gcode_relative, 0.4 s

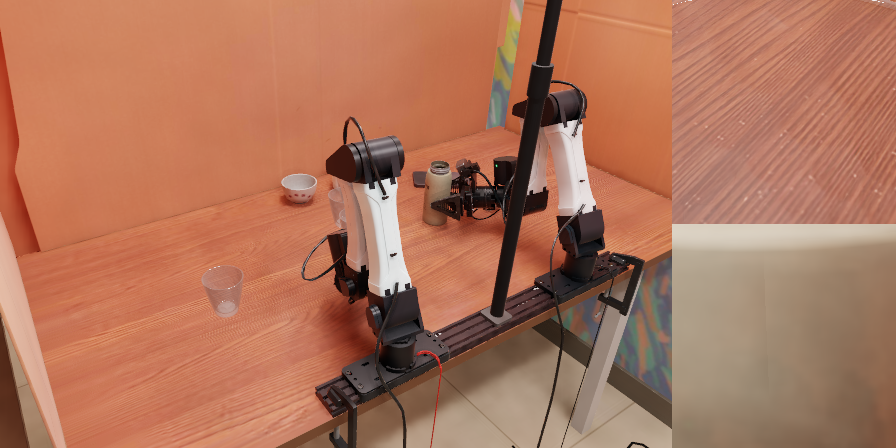R 376 -173 71, 74 65 -16, 66 -75 -2, 91. L 268 96 36, 52 -79 -33, -83 -55 0, 71. Camera -588 741 782, 73 -45 -52, -53 -85 0

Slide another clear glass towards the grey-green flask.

T1 G91 G1 X0.0 Y0.0 Z0.0 A0.0 B0.0 C0.0 S72.9
T2 G91 G1 X3.1 Y-25.2 Z0.7 A0.0 B0.0 C-1.0 S64.7
